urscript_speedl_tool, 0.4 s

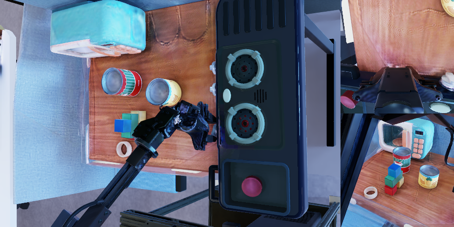R -353 724 -35, 2 98 -20, -2 20 98, 29. Camera 755, -53 85 0, 85 53 0

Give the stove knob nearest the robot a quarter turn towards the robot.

speedl(in_tool([-0.002, -0.010, 0.002, -0.65, 0.01, 0.01]), a=5)
rq_move(151)
